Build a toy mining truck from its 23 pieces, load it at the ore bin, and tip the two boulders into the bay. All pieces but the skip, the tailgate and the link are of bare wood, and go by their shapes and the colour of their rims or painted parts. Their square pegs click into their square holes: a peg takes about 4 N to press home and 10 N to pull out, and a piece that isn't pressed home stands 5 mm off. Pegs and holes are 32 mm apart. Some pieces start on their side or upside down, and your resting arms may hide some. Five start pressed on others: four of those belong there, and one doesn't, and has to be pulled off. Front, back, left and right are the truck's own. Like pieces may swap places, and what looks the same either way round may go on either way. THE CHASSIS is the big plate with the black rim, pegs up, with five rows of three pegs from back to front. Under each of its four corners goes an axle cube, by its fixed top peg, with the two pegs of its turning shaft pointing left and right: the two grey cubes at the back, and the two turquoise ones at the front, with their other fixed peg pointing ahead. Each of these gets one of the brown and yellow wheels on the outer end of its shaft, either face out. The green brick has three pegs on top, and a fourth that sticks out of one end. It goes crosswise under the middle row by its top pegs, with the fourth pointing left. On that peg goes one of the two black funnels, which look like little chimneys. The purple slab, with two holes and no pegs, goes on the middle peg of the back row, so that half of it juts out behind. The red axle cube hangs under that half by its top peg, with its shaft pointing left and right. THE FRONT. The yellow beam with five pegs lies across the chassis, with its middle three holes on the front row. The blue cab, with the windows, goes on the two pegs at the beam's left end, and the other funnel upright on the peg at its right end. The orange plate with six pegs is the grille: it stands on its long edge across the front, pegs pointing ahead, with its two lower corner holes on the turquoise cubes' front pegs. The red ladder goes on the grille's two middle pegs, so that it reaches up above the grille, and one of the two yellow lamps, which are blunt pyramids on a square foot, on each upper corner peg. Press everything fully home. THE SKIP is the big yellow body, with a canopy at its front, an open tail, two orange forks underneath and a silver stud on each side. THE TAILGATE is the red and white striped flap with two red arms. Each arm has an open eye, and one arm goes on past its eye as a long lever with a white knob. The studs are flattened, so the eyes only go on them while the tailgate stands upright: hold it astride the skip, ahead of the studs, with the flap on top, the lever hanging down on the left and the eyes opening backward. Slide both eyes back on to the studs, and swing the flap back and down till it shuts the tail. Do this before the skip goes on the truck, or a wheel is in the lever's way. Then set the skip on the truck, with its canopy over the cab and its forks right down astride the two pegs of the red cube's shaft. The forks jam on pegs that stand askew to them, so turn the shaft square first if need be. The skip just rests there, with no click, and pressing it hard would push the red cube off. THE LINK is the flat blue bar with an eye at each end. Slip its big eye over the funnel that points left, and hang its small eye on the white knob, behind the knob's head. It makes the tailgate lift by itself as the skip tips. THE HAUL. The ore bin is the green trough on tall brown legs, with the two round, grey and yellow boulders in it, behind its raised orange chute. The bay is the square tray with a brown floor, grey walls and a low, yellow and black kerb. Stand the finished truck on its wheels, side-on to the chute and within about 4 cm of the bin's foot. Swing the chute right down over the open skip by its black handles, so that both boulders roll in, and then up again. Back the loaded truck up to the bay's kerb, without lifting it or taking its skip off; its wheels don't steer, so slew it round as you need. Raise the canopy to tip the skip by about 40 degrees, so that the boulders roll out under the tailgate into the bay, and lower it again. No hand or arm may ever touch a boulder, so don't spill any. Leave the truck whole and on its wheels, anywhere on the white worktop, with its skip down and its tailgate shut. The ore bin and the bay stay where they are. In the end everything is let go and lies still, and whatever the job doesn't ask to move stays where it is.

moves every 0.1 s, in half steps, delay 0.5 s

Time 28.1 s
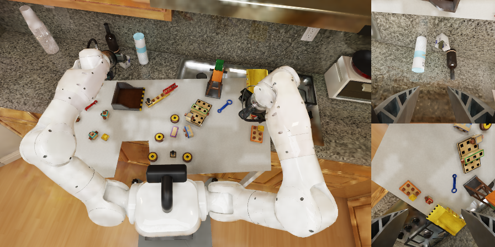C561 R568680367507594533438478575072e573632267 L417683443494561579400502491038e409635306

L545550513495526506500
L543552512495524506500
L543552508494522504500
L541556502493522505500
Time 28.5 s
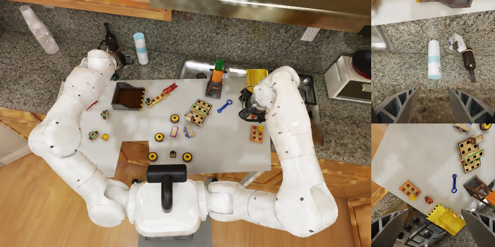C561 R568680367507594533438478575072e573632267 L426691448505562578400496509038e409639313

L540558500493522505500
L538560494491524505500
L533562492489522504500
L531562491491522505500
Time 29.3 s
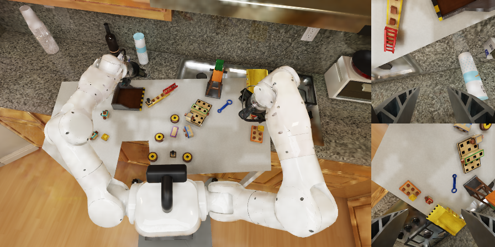C561 R568680367507594533438478575072e573632267 L444714450525571566410492543038e412646325

L512542486492512503500
L513552478489516504500
L516562472487518505500
L509542482492512503500
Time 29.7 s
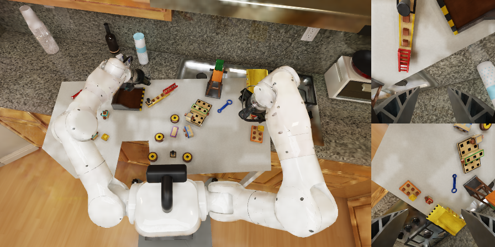C561 R568680367507594533438478575072e573632267 L450727446532577556419492557038e413651330

L504532487495510502500
L503532484495510502500
L502532483494508504500
L502524487495506502500
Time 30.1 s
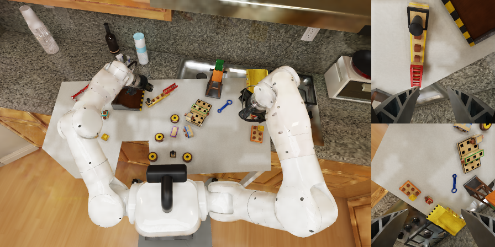C561 R568680367507594533438478575072e573632267 L454737441536581546426495567038e415655333

L503518490496504500500
L499518493497504501500
L501514494496504503500
L501514494
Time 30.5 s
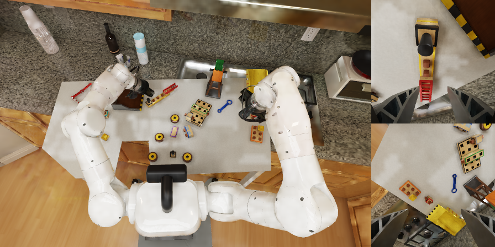C561 R568680367507594533438478575072e573632267 L455743438538584540431497572038e416657335

L501512494497504501500
L502514492
L499510497
L500504500
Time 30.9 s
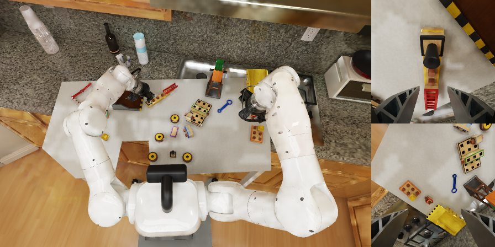C561 R568680367507594533438478575072e573632267 L456748435538586535434499575038e416659336

hold
hold
hold
hold
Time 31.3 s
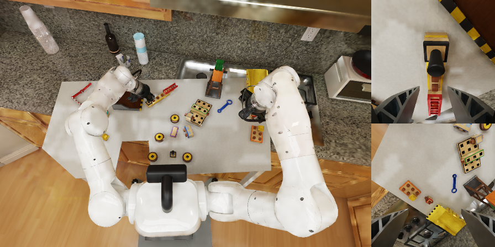C561 R568680367507594533438478575072e573632267 L456750434538586533435500576038e417660337

L504504506
L508510515
L514520516
L515526514
L513524511
L511518510
L509514509
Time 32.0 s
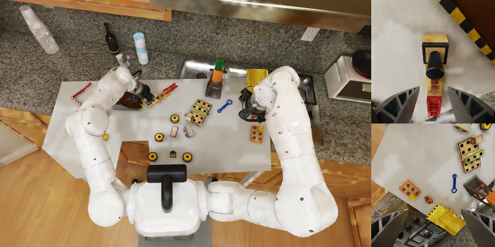C561 R568680367507594533438478575072e573632267 L456751435538587533435499576038e418661338

L508512506
L508512506
L510510507
L506508505
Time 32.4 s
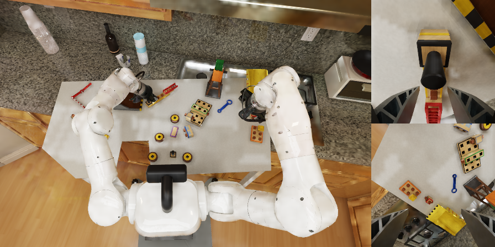C561 R568680367507594533438478575072e573632267 L459756437538587532435500576037e420665340

L506506505
L506506505
L505504503
hold
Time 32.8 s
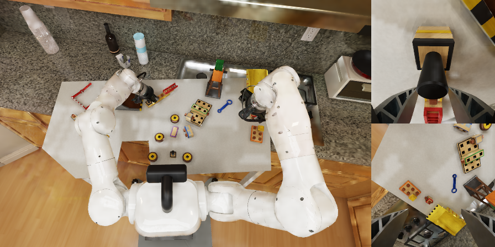C561 R568680367507594533438478575072e573632267 L460759438538587533435500576037e421667342

L502498501500500500463
L502498501500500500463
L502498501500500500477
L502498501500500500488
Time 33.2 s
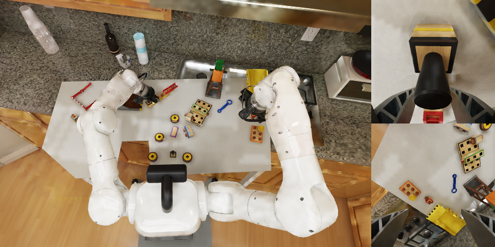C561 R568680367507594533438478575072e573632267 L461761439538587533435500576037e422669343

L502498501500500500488
L502500501500500500488
hold
hold
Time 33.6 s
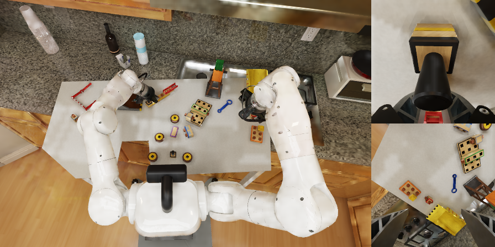C561 R568680367507594533438478575072e573632267 L461761439538587533435500576013e422669343

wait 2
R509490527509502495481 L501476498500502500490
R517480555515502492481 L500454496500504500490
R520476568519502489490 L498440499502506501490
R512484544512502493500e468482506 L497462501
R509482540512502495500e465480507 L499488493499510502490
R516476554515500492500 L502502479498518504490
R521474566517500488500 L503504477501522503490
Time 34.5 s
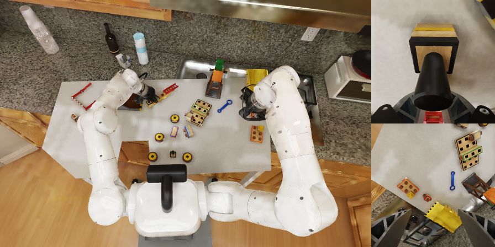C561 R569679371508593537438476575060e572632268 L462758438539587531436501577013e422668343

R511482541511500492500 L501504485499514502490
R506478541511498492500 L501502485499512502490
R510470556517498488500 L501504480501518503490
R510466565518498486500 L503508470499522502490
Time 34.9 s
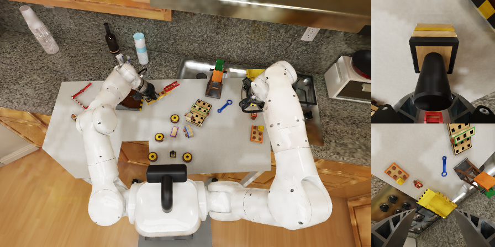C561 R572675381513588546437472572054e567629270 L462752437540587529441500581013e423665341

R505480540511498492500 L500504482499512502490
R502478541511496492500 L500504482500512500490
R502468555515494487500 L503504477500520500490
R501462565518494486500 L503504472500522500490
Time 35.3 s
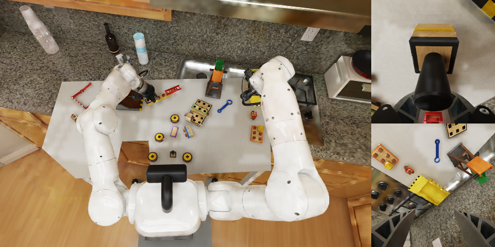C561 R575670392519582555435469569054e566628274 L463753433542587524452500588013e423666342

R500476540511496492500e506502519 L498502486500512500490
R498476539511494492500e508504520 L500504482500514500490
R493468555515490487500 L501506476500520500490
R491462564517490484500 L503508472500520500490
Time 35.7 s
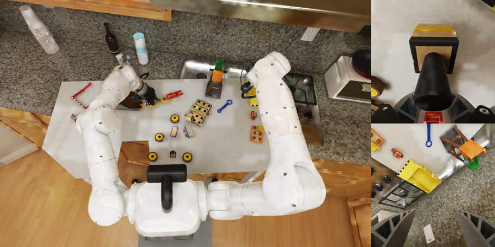C561 R576665402523574563431467564054e565627278 L464754428545588518463500593013e423666342

R494476539510494489500 L499506484500512500490
R488476539510492489500 L500504482501514498490
R481468553513488487500 L501504480501520498490
R476466562514486485500 L501508476499522497490
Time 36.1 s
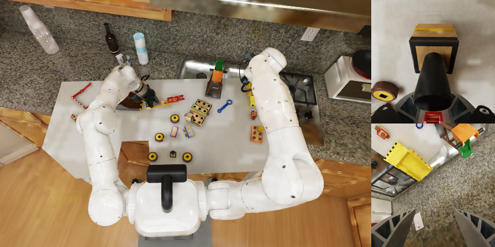C561 R577659412526566571426467558054e565627283 L466754424547587512475500597013e423666342

R473466560513484482500 L500506487500512500490
R466466559513482482500
R467470553512484484500e500506531
R464476551512484486500e502506532
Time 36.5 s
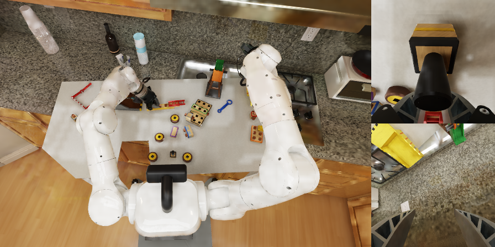C561 R575654421527558577420468552054e564627286 L466755420548587508485500599013e422666342

R454478553510480485500
R457482546508482484500
R452484543508482484500
R444488546509480482500
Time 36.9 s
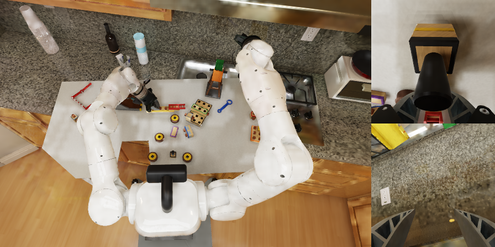C561 R569647435523546586411475538054e562627293 L467756417550587502494500600013e422668342

R449490540507480486500
R447496534505480485500
R442498536504478482500
R441504533503480484500
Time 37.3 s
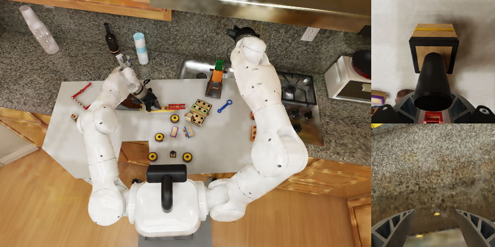C561 R561643444517538591404483524054e561628299 L466756417549587503495500600013e422667342

R444506528503480486500
R435510528503478484500e497512530
R441512524503480486500e497512528
R441518520500480487500
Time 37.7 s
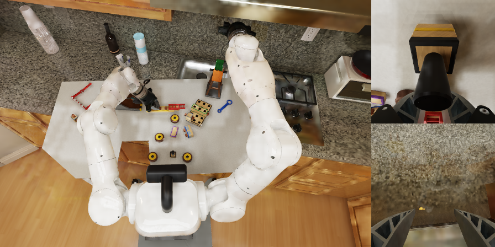C561 R551641453507532595401494509054e559629305 L466756417549587503495500600013e422667342

R437520520499478484500
R437522518498478486500
R442528514498480486500
R439530510498478486500
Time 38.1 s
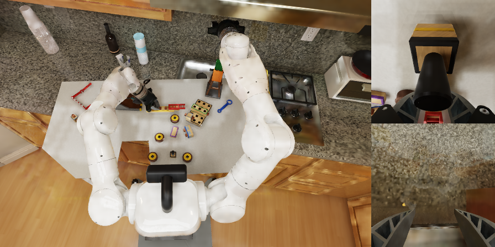C561 R538643459496530595400505495054e556630310 L466756417549587503495500600013e422667342

R440532508497478487500
R445536507497480487500
R440540504496478485500
R443542503495478484500
